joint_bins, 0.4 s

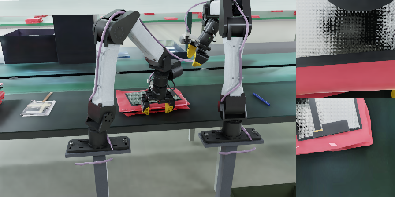R joints -4 105 99 -78 -28 -93, 364 -180 193, 12 46 -88, 99 -2 13, 94. L joints -53 101 57 -40 -12 -57, 217 0 19, 23 4 -97, 9 -100 -2, 75. Camera -805 158 522, 91 -11 -40, -12 -99 0

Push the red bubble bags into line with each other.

128 128 128 128 128 128 254 132 130 130 129 129 131 206
